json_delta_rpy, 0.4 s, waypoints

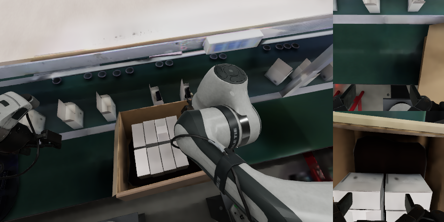R 312 -74 245, -1 16 -99, -100 1 1, 89. L 325 390 342, 0 1 -100, 0 -100 -1, 89. Camera 127 42 852, 44 -9 -89, -21 -98 0

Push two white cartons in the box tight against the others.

{"right": {"position": {"x": -5.2, "y": 28.6, "z": 104.7}, "rotation": {"roll": -1.5, "pitch": -1.0, "yaw": 0.5}}, "left": {"position": {"x": 0.1, "y": 0.0, "z": 0.1}}}
